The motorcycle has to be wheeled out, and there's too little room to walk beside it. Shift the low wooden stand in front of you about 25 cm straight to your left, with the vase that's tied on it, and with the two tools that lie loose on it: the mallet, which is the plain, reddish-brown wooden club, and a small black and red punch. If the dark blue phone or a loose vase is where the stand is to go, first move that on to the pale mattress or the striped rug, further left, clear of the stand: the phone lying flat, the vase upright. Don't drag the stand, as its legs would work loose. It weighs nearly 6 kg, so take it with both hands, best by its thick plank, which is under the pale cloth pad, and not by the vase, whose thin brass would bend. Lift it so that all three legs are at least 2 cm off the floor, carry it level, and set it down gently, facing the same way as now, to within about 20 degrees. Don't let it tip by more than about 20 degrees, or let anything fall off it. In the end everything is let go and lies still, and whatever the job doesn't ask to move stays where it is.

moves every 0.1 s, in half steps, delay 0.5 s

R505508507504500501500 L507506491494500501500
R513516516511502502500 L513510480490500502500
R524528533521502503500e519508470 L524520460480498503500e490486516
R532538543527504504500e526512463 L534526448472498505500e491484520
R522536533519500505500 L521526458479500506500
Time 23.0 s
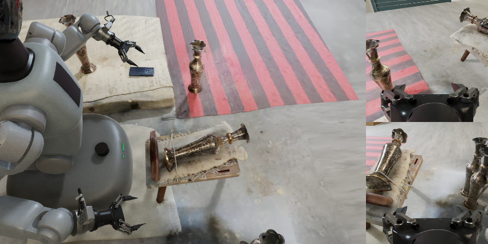C556 R465745320575558532536504407098e321705316 L449742514578558478471503404097e328720471

R524532535521500505500 L524524460478500504500
R533534539527502506500e534522474 L532526450474498504500e510504509
R528532536523504506500e529510465 L529526455476498504500e504498512
R526534532521502507500 L525528455476500504500
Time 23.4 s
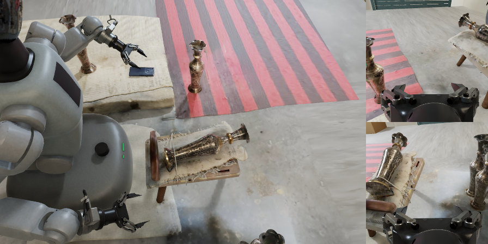C556 R469749324575555536534514407098e324708314 L453744509578556473472492404097e328719473

R533532539527502506500 L530530450472498505500
R528530532523502504500e533516478 L529524455476498504500
R528530532523502504500e531508468 L529524455476498504500e508502511
R532534533525502506500 L532528450472498505500e497484533
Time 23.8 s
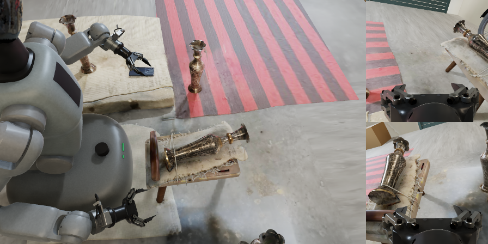C556 R475755331574551544531531410098e330712310 L459749499577553464473475407097e329720474

R529528528521502507500 L523530456479500506500
R529526528523502506500e535514480 L523532456479500506500
R536524531527504506500e542512471 L532528448472498505500e514498522
R526530524521502505500 L525528455477498506500e512496522
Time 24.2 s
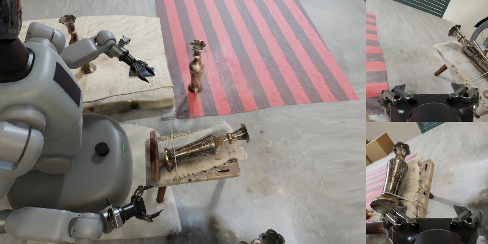C556 R481760338574544550529547416098e336716307 L465753490576548456475458413097e333723474

R528526524523502504500 L525530455477498506500
R537526524527502506500e546518486 L532530450472498505500
R532522521523502504500e542508473 L527528455476500504500e524510508
R529528517519502507500 L525530457476498504500e524508510
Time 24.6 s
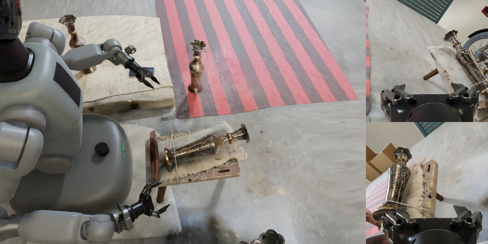C556 R488764344574537556525562426098e344720304 L471758480575541448478442422097e334722479

R536526520526502508500 L530530450475498506500
R532520519523502504500e541512491 L527528455479500506500
R531524515523504504500e542508485 L529526457476498504500
R535528516523502506500 L532528450470498505500e534512507
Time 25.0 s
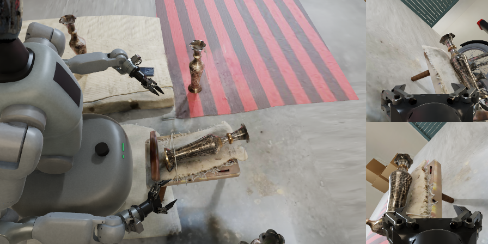C556 R495768349574528561522575438098e352724302 L477763470575533442480428433097e339724480

R533522513521502507500 L526526451474498504500e526502520
R532522511523502506500 L523534458479500506500
R538522512527504506500e553512499 L530534448475500506500
R534522509523504506500e549506490 L527526455477498506500
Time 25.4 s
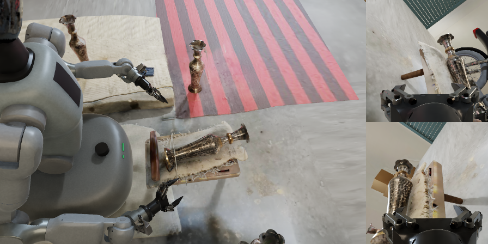C556 R502771353575520563518585451098e360727302 L483768461575526438483418446097e344727480

R530528507519500507500 L527526455476498504500e535510504
R537524504523502506500 L531528452472498505500e542508511
R535520504523504504500 L523532454479500506500
R527522506519504505500e545504503 L520526462481498505500
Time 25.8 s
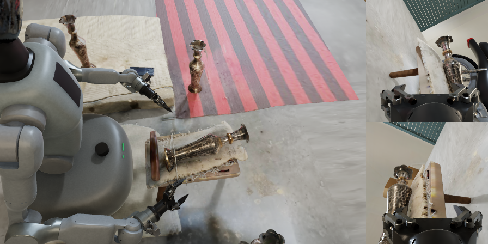C556 R510774355576511564515593467098e369731303 L489773451575516435486408462097e351729480

R525520502517502505500e543500493 L521520468482498503500e535506502
R519518503513500504500 L517516471486500502500e533500517
R516516499511500502500 L510520476490502504500
R512512502509500503500 L509514482490500502500
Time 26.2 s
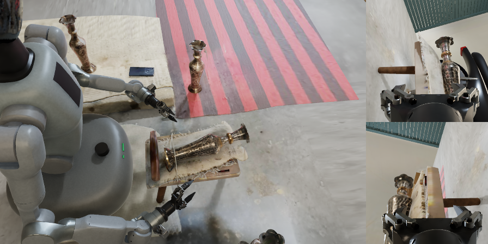C556 R517777356577503564511598482098e380733304 L495777442575506434490403479097e359732478

R510510500507502503500e520494488 L508508487492500501500
R506506501506502501500e517492483 L506508489494500501500e515494520
R503510504 L507504491494500501500e517492528
R506506501502498502500 L502510488
